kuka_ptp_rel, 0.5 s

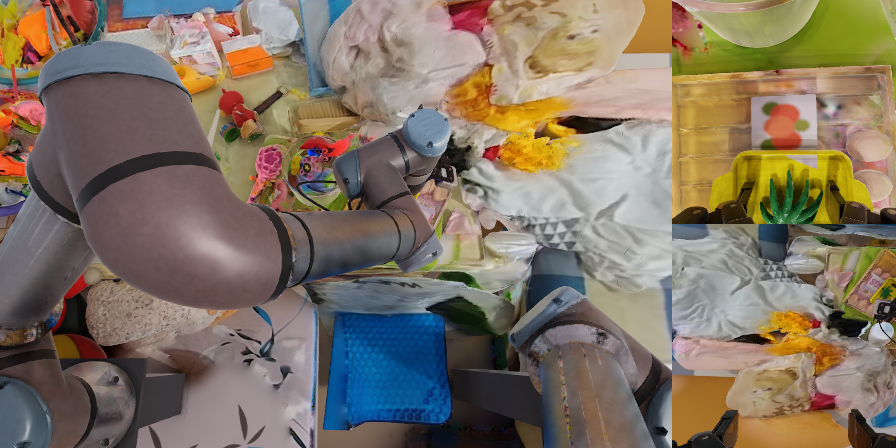R joints 45 -127 110 -95 -71 -41, 376 -478 634, 49 -2 -87, -1 100 -2, 87. L joints 26 -39 88 -138 -89 56, 422 -136 78, 0 1 -100, 88 -48 -1, 59. Camera 80 4 958, 31 0 -95, 0 -100 0

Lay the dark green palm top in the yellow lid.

R: GRIP(87.6)
L: PTP_REL {A1 0.01, A2 -6.97, A3 -0.97, A4 7.91, A5 -0.03, A6 0.01}
L: GRIP(59.2)
